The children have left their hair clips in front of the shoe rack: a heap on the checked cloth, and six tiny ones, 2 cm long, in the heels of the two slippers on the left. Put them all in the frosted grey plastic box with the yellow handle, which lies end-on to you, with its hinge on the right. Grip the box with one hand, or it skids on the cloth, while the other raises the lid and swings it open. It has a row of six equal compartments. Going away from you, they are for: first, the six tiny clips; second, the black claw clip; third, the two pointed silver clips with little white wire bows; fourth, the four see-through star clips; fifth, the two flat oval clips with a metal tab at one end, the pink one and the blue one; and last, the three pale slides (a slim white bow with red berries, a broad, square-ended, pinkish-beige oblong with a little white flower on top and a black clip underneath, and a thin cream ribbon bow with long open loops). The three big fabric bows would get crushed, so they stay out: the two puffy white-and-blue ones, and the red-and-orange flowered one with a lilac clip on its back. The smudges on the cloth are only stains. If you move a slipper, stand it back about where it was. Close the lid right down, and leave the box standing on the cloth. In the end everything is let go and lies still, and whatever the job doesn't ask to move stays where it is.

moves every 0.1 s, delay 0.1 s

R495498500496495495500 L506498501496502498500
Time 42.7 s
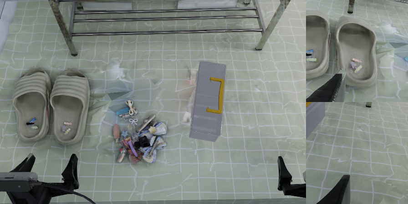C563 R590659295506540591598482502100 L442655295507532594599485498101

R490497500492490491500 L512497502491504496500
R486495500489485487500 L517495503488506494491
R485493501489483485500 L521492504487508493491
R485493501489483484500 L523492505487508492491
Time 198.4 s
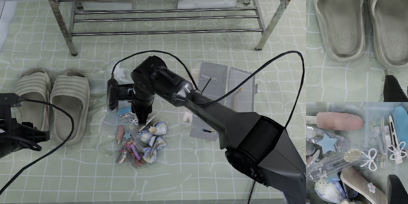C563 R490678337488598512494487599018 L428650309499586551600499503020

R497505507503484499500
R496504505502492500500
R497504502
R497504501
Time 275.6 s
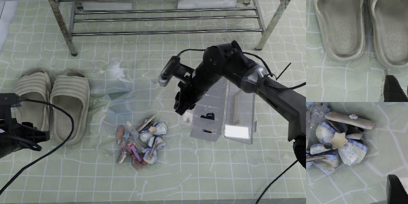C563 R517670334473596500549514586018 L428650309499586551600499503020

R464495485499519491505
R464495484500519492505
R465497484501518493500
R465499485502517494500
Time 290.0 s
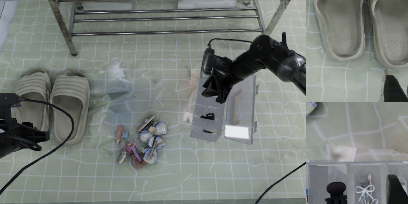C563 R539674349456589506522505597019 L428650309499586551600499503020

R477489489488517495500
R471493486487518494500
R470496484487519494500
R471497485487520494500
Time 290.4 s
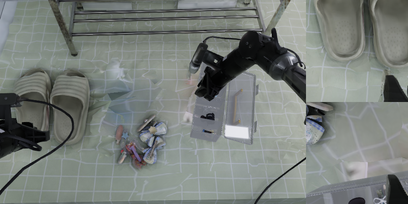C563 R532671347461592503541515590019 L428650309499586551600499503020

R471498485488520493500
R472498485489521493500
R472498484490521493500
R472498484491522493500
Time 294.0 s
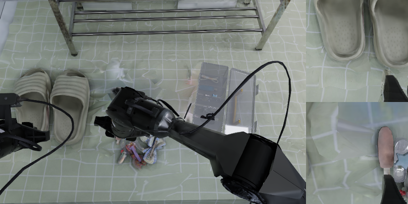C563 R479678315489599506598512482027 L428650309499586551600499503020

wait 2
R500501502
R500503504
R500505506
R501507508500499500500
R501509508
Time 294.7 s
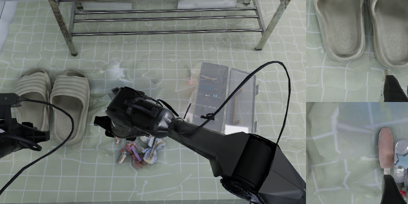C563 R479678316489599506598512482027 L428650309499586551600499503020

R502509509
R502507508500499499500
R501507509
R501507510
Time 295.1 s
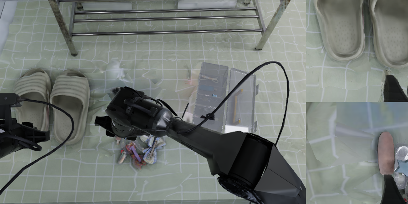C563 R479680317490599506598511483027 L428650309499586551600499503020

R502508510
R503509511500499499500
R503509511
R503509511
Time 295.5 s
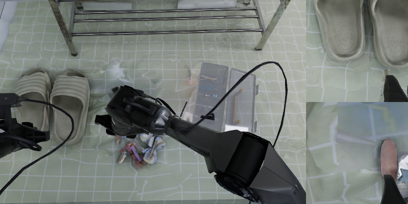C563 R479682319490599506598511484027 L428650309499586551600499503020

R503508510499499499500
R503509508
R503510505
R503510503
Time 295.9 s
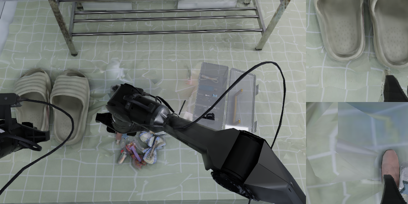C563 R479684321491599506598510485027 L428650309499586551600499503020

R503510502
R503511502
R502511503
R501509503
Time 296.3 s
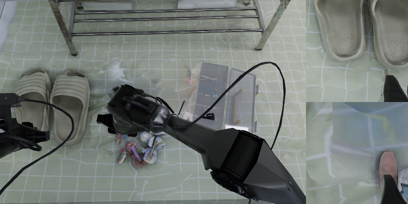C563 R479685320492600505598509485027 L428650309499586551600499503020

R502508503
R502507503
R502506503
R501505503
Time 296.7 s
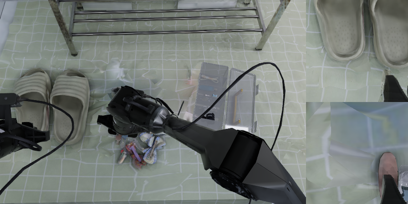C563 R479686320492600505598509485027 L428650309499586551600499503020

R501504503
R501504503
R501503502
R500502500
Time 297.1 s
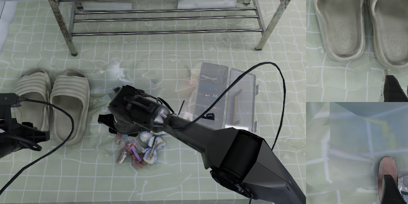C563 R480687321492599506598509485027 L428650309499586551600499503020

hold
hold
R500500499500500500495
R500500500500500500495
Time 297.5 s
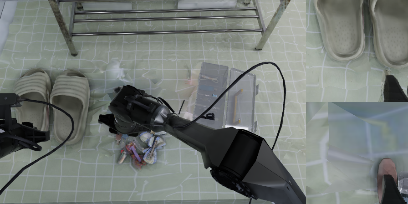C563 R480687321491600505598509485026 L428650309499586551600499503020

R500500500500500500492
R500500500500500500492
R500500500500500500492
R500500500500500500492
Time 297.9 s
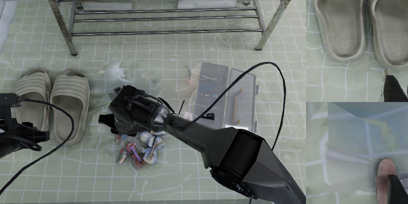C563 R480688321491600505598509485018 L428650309499586551600499503020

R500500500500500500492
R500500500500500500495
R500493504500500500506
R501486508
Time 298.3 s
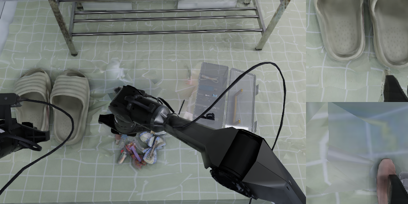C563 R480688321491599505598509485017 L428650309499586551600499503020

R501476507502500502500
R502468504503500504500
R503460503504498505500
R505453504505497506500
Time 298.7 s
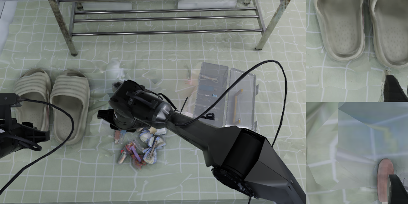C563 R479682323489599507598512485017 L428650309499586551600499503020

R514455508505491504500
R522460511506486502500
R530467514506481500500
R534472515506478499500
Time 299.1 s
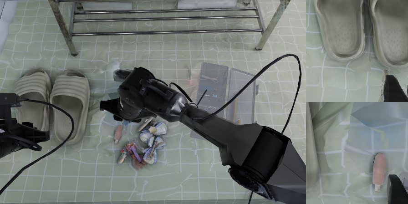C563 R483670326483598511598517497017 L428650309499586551600499503020

R533477515505476499500
R532481515505476499500
R530485515505475500500
R530488514505475500500
